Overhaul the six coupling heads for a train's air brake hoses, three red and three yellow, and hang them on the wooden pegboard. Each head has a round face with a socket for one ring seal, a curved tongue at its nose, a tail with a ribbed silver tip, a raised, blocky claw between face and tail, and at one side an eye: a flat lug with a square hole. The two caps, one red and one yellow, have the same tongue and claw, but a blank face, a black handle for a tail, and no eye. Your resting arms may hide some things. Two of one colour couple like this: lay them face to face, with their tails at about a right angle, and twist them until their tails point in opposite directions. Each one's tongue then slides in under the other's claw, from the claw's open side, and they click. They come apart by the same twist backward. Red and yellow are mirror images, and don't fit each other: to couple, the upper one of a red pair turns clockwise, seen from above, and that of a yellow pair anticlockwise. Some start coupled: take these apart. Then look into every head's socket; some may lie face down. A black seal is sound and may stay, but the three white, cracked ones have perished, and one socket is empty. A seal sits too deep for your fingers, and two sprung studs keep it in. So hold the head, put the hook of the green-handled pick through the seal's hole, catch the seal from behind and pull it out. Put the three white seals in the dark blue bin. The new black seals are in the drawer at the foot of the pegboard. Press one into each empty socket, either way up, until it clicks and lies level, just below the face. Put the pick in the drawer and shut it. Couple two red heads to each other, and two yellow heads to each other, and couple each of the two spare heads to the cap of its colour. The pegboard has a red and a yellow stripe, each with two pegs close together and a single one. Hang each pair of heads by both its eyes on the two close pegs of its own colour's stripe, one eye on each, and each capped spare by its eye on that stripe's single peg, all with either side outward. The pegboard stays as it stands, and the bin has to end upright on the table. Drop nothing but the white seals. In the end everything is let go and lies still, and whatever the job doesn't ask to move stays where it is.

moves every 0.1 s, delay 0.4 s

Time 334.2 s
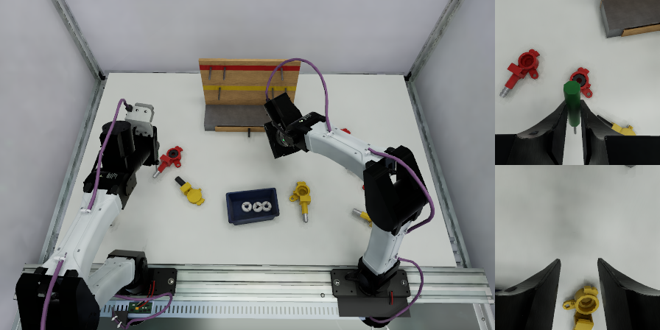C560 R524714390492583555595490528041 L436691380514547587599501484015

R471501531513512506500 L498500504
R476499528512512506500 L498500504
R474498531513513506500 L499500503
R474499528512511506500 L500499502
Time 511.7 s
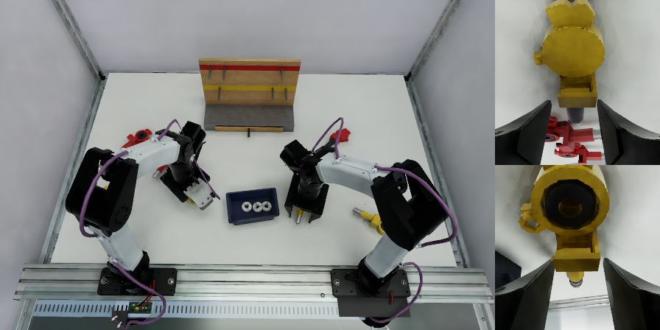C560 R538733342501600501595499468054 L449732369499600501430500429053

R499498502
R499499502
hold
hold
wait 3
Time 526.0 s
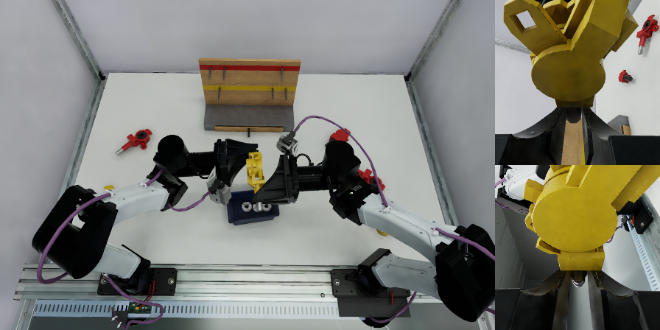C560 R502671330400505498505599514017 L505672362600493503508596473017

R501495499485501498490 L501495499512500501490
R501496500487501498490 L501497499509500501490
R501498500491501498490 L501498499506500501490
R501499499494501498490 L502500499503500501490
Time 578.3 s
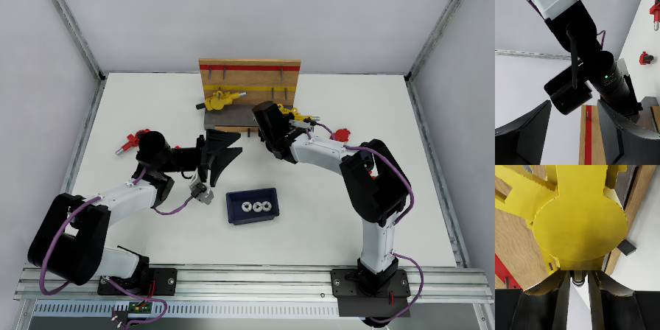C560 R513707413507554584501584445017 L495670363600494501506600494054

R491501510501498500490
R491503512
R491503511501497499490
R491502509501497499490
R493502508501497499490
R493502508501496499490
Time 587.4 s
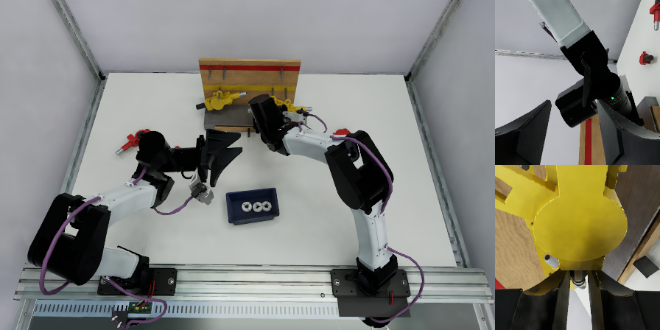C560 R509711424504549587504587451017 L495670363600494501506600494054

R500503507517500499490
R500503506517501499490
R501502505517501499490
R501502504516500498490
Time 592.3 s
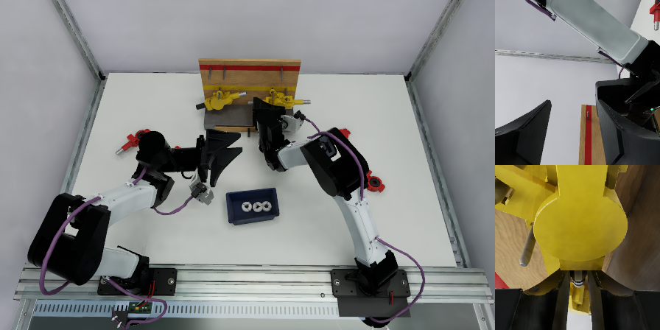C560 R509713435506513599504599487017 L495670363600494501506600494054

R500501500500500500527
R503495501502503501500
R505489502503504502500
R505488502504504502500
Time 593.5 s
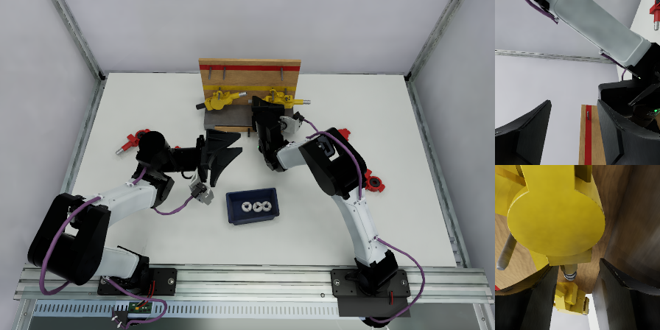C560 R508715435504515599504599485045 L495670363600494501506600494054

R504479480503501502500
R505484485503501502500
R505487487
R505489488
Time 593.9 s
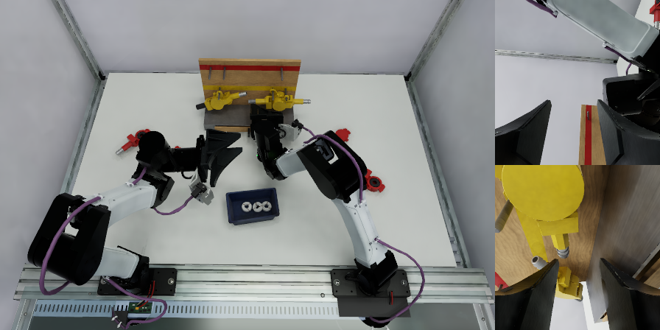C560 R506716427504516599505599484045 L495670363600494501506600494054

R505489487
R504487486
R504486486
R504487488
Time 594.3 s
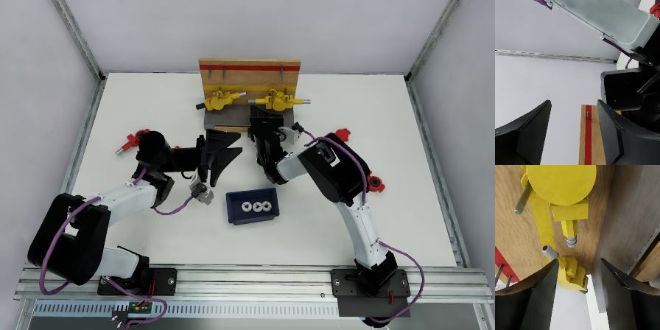C560 R507715424504514599505599485045 L495670363600494501506600494054

R505488491
R505490494
R505491495
R505491495
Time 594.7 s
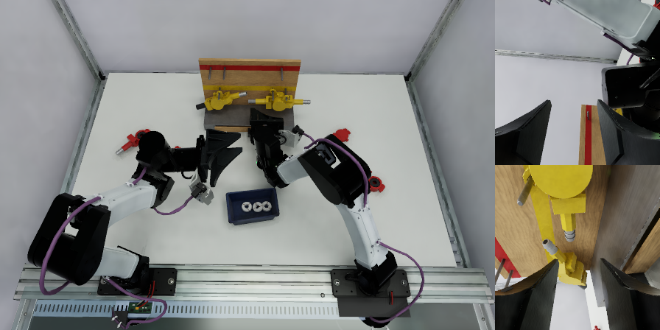C560 R506714421504514599505599486045 L495670363600494501506600494054

R505491495
R504491496
R502493498
R501497499
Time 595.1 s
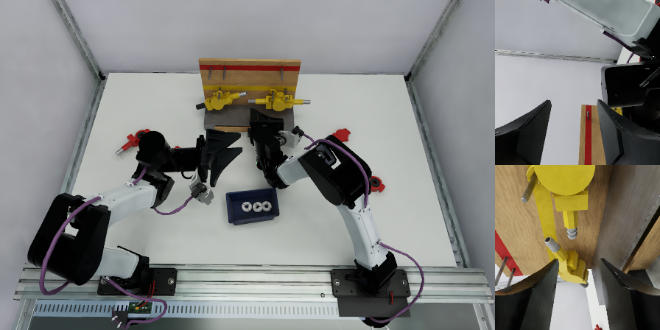C560 R507714420504514599504599486045 L495670363600494501506600494054

R501503500
R500504500
R500503500
R500503500
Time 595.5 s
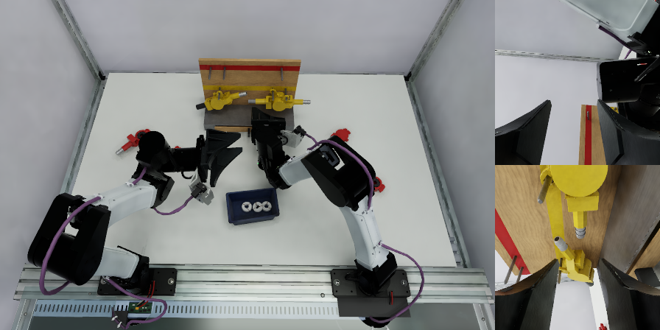C560 R507710419504512599503599488045 L495670363600494501506600494054

R500503500
R500503500
R500503500
R500503500
R500503500
R507502497496501498509 L497502501498498501500
R513501493493501497509 L494504502495496502500
R526500486487503496507 L489508504490491503500
R535494482484503495500 L485509506487487504500
R533493485485503496500 L485510506488487504500
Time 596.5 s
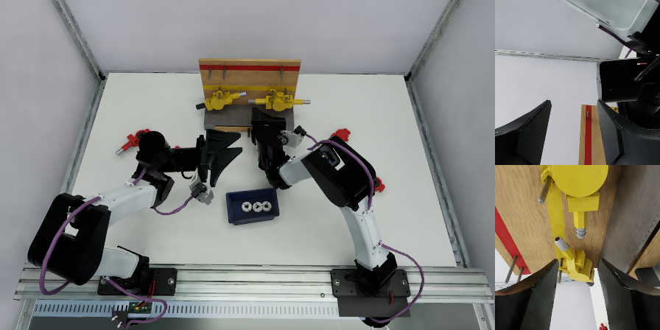C560 R508711419504512599503599487048 L495670363600494501506600494054

R538499485482504496500 L484514508485486504500
R539510482478503496500 L482520510483484505500
R534519480477502495500 L484520509483485505500
R537517477476503496500 L482519509482484505500
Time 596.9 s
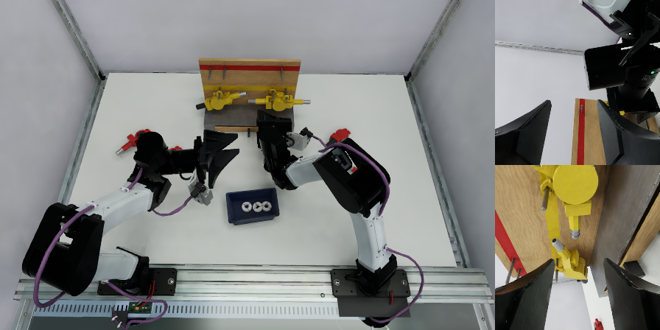C560 R515707414508522597505597477054 L493671364600497509505599487054

R538517475474504497500 L481519509480484505500
R532518477477503498500 L483518508482486504500
R536517476476504499500 L482518508481485504500
R537516475474505501500 L481518509481483505500
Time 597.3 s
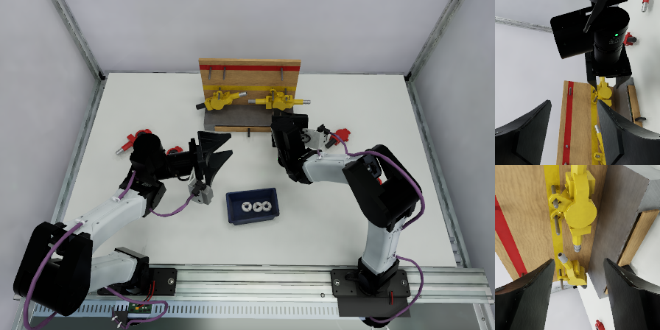C560 R524705411512534593506593465054 L489674365598502520503597477054

R530514479478504501500 L483513507484486504500
R532508479478505503500 L482510508484485504500
R531504478478506504500 L481508509483484503500
R524502482482504504500 L484503509487486502500
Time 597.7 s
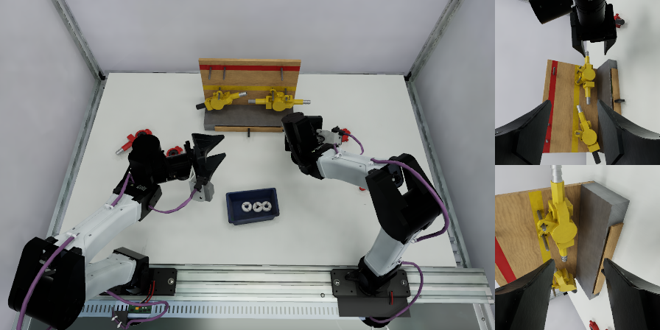C560 R536708404517554583504583445054 L484680367593512534502592460054

R528501481480506505500 L482503509486485502500
R530504477478507507500 L480504509485483503500
R535505475475509508500 L478505510482481504500
R540505472475511510500 L476505510481479504500
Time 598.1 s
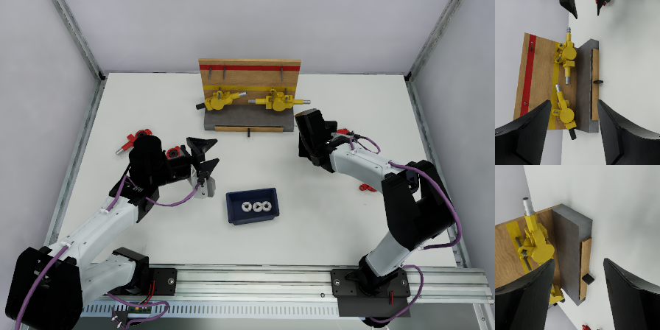C560 R547709399521568570498572430054 L480685369587523543504584446054

R537507469474511511500 L475508509480479504500
R535508467474511512500 L475511508479479505500
R533508468474511513500 L475513508479479505500
R532508468475511513500 L474514509478478505500
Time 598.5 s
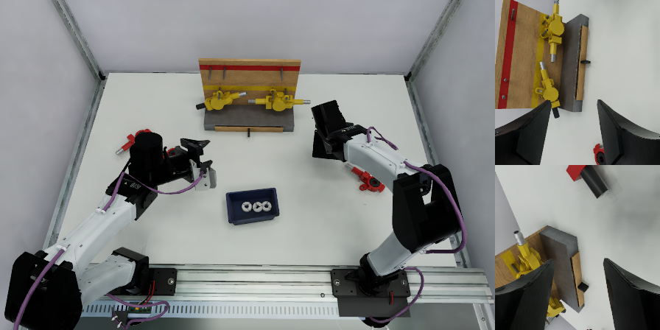C560 R558711394523581554487557419054 L474689371578535551509575435054

R531511468475512514500 L474514508479478505500
R529515468474512514500 L473513508479478505500
R528516468474512515500 L474512507480478505500
R526515469474512516500 L474511507480478504500
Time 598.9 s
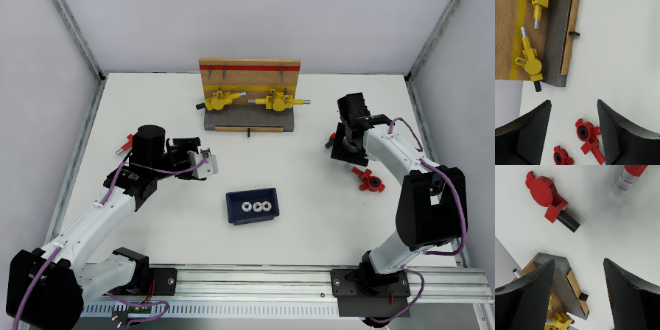C560 R571711388520592534470539413054 L468693373565551556518562423054

R519511473478510514500 L475511506480478504500
R512508476482507512500 L475510506480478504500
R501505481487502509500 L475510505480478505500
R497502486490500507500 L476510505480478505500
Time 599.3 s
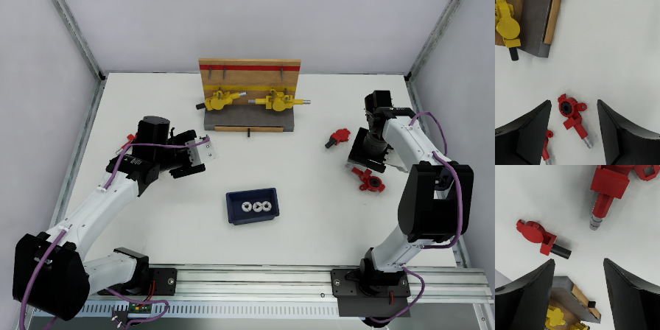C560 R582715382512598514453518414054 L461699375550567555530547417054

R495501491493499505500 L475511504480478505500
R496501493494499504500 L475511504480478505500
R497502493494499504500 L475511503480479505500
R498502494494499504500 L476510503480479505500
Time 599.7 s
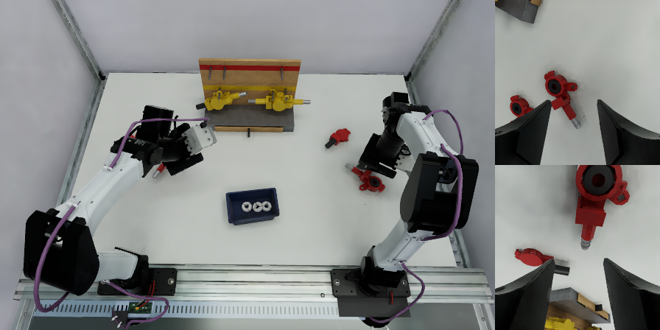C560 R586716378506600503446506416054 L454703377535580548544531416054

R498502494495499503500 L477510502480479505500
R499501495496500502500 L477510501480479505500
R499500496 L477510500480479505500
R499500498 L478509498481480505500
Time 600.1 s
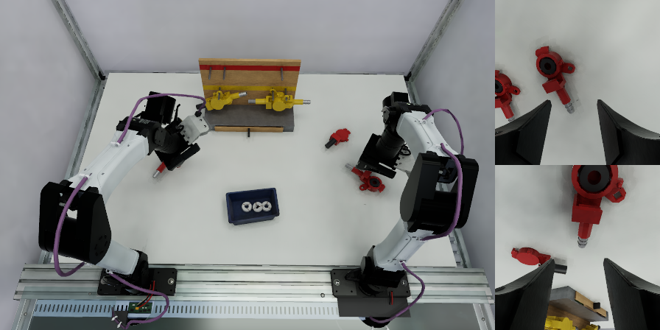C560 R586716378504600502447504415054 L448708379523590538557519420054

L483505497485484504500
L486503496487487504500
L488501496489489503500
L489500498491490503500
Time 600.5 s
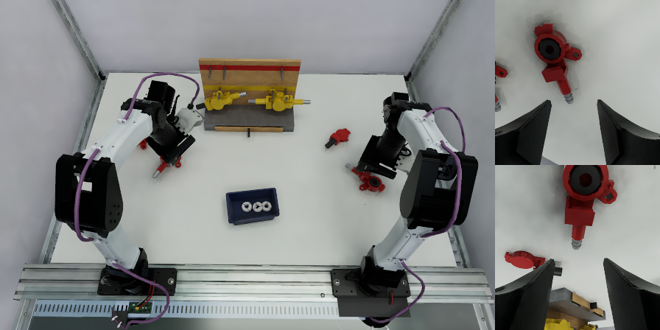C560 R585716376502600498447499415054 L441713382511597521572507431054

L489501498491490503500
L491500498492491503500
L492500498492492502500
L491500498492492502500
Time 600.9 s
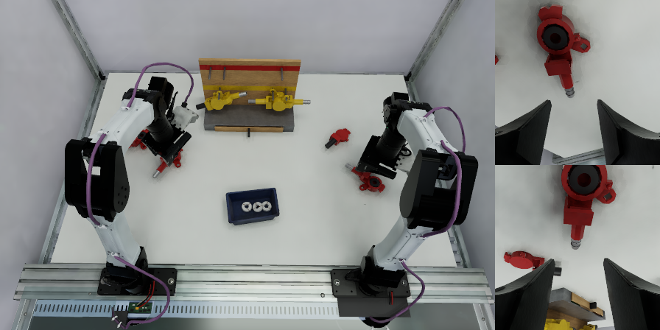C560 R585717376502600498447499415054 L438715382506599511579502439054

L492499498494493502500
L494498498496495502500
L497496497497496501500
L498495498498498500500
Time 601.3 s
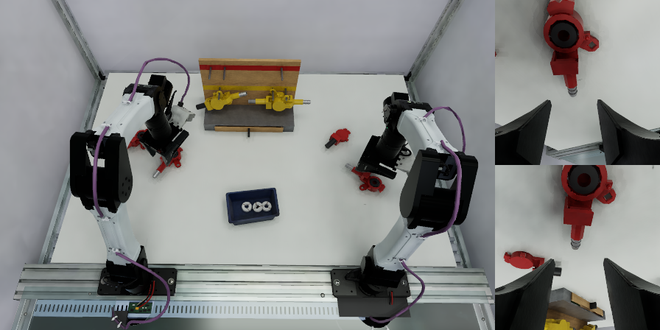C560 R585717376502600498447499415054 L436717383503600505583500444054

L499495499
L499496499
L499497499
L499498499
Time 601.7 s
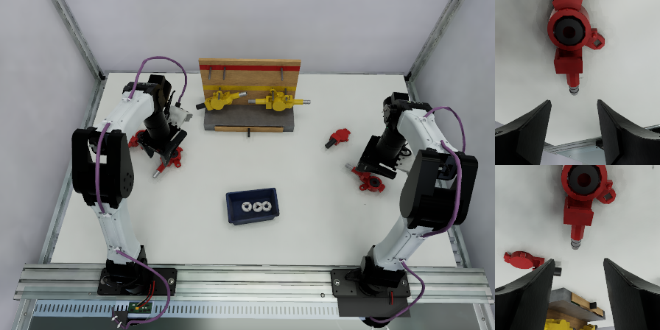C560 R585717376502600498447499415054 L435717382502600502585500447054

hold
hold
hold
hold
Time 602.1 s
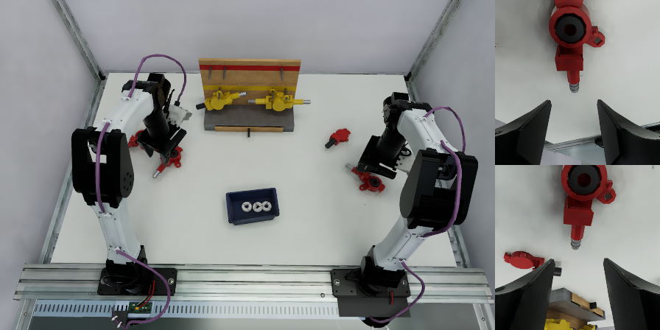C560 R585717376502600498447499415054 L434716382502600501585499448054

R499505501 L499506499
R498511502 L498511497
R496521504 L496521495
R496527505 L495528492500499500500
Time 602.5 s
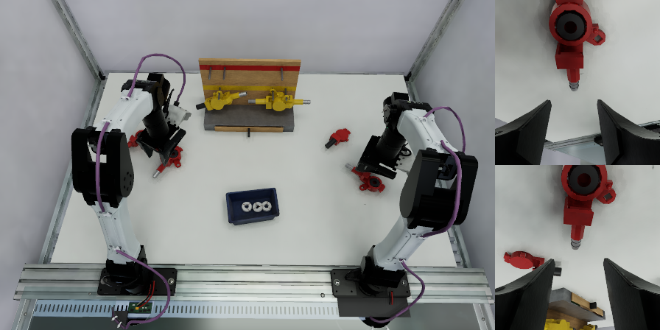C560 R585717376502600498447499415054 L434716382501600500585499448054

R494528503 L495526494
R494525503 L497522499
R496520503 L499519502504500499500
R497518502 L499517503504501499500
R497515500 L500515502
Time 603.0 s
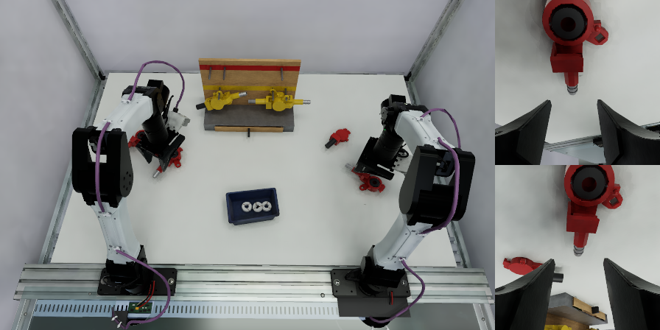C560 R585723377501600497447498415054 L432722379501600497586497449054

R497514499 L500513502
R497513498 L500513501
R497514497 L500515500
R497513496 L501514499
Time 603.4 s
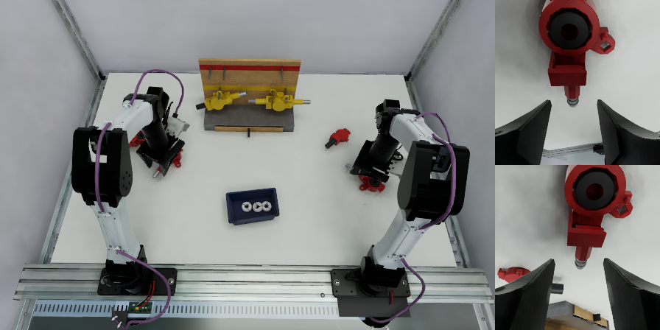C560 R584727379502600498447499415054 L432726379501600499586498450054

R497511496 L501513499
R498510497 L501512498
R498508496 L501510498
R497507495 L501509498
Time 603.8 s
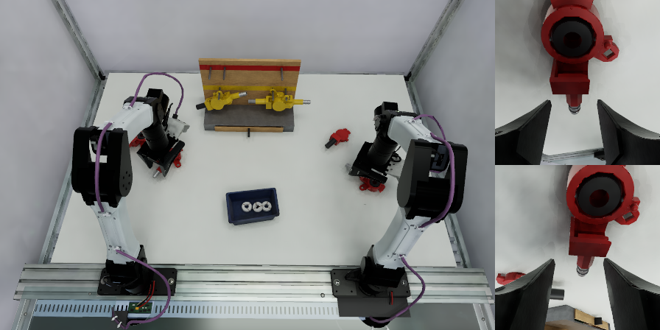C560 R584730379502600498446499416054 L432729379501600500587499450054

R497506495 L501507498
R497505495 L501507498
R497505495 L501506497
R497505495 L500506497
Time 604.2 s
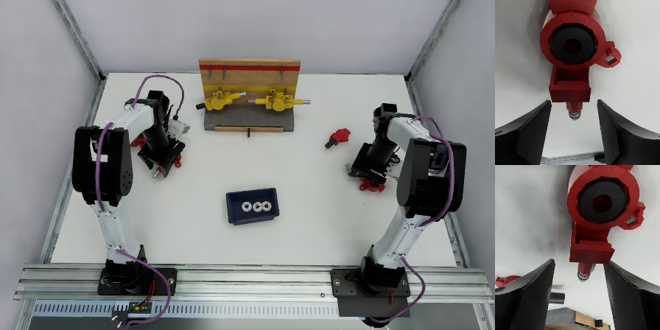C560 R584731379502600499446500416054 L432730380501600500587499450054

R498504495 L500505497
R499503497 L501503499
hold
hold
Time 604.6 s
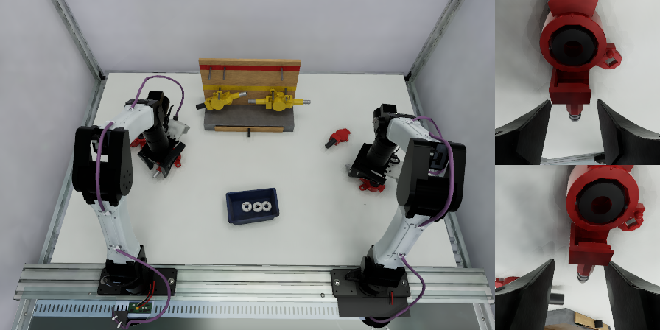C560 R584731379502600498447500416054 L432730379501600500587499450054

hold
hold
hold
R500499500500500500460 L500499499499500500460
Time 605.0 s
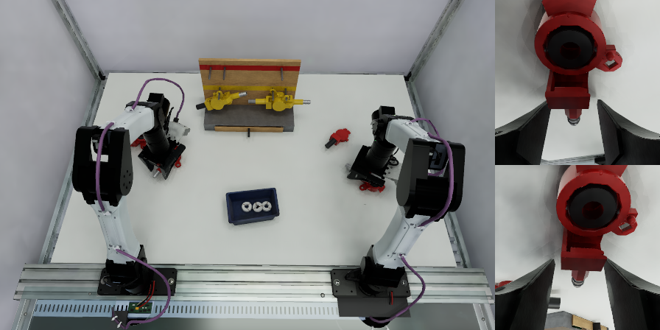C560 R584732378502600497447499415054 L432732379502600501586499449054

R500500500500500500460 L500499499499500500460
R500500500500500500460 L500499500499500500460
R500499500500500500482 L500500501500500500484
R500499500500500500485 L500500501500500500484
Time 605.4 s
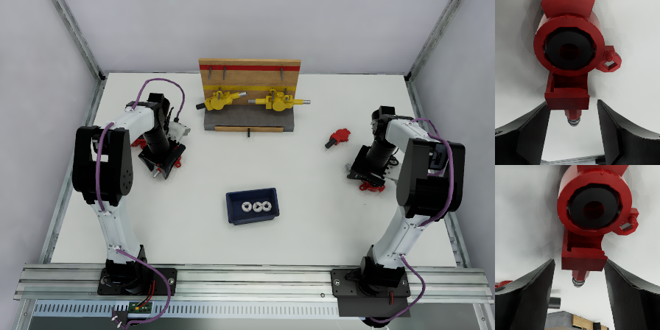C560 R584732378502600498447499415043 L432732379502600501586499449043

R500499500500500500485 L500499501500500500484
R500500500500500500485
R500493499 L500493501
R500487500 L500487501
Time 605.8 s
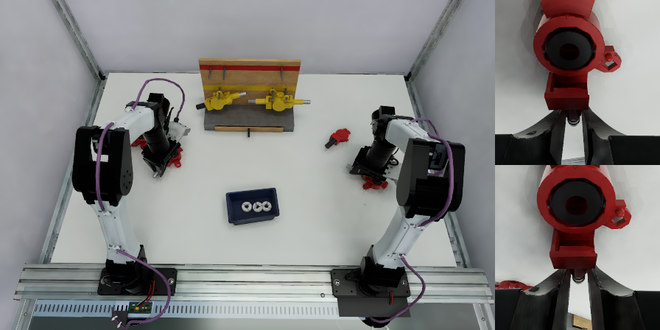C560 R584732378502600498447499416017 L432732379502600501586499449017

R499475500501499500490 L503474498500500499490
R498463501503497501490 L505462497500500497490
R494459505507492502490 L515457488501500491490
R490459508512487503490 L523455480502500485490
R489468507511487504490 L523461479502500485490
R486475506512484505490 L528466474501500483490
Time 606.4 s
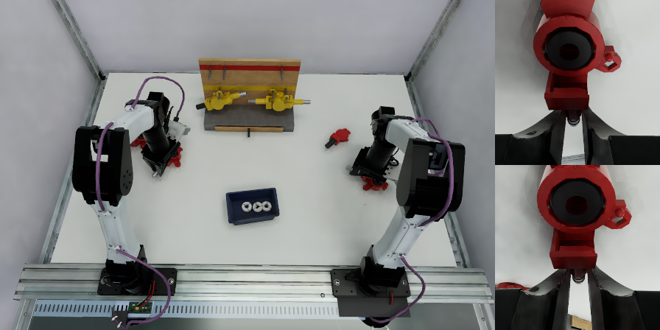C560 R583731376501600495447496416017 L432729379502600499586497449017

R484481504512482505490 L531474468499501481490
R485483503512482505490 L530479467498501481490
R483483504514481505490 L532475467498501479490
R483482507516480505490 L535472469500500478490
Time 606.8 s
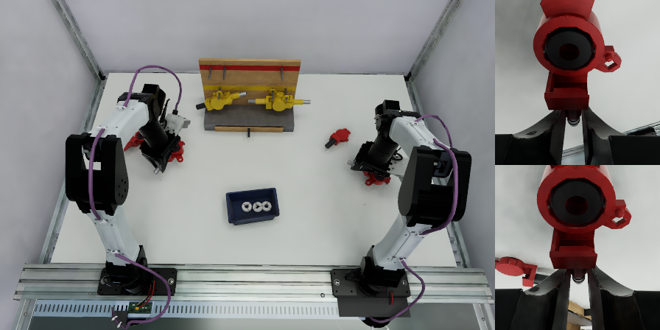C560 R582724377500600502453502412017 L437719376513599501585489449017

R484483508515481504490 L533475471500500480490
R484482509516480504490 L535474468499500478490
R483482510517479504490 L538473468499501477490
R485483509516481504490 L536475470499501478490
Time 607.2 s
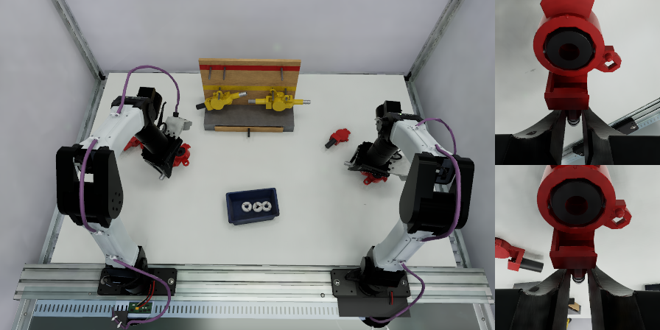C560 R578722376495599509468507406017 L444713368531595500581473448017

R484482509517480504490 L538473468498501477490
R483481510519479503490 L539472467498501476490
R484481509518481503490 L537474469498500478490
R484480510519480503490 L538473468498501477490
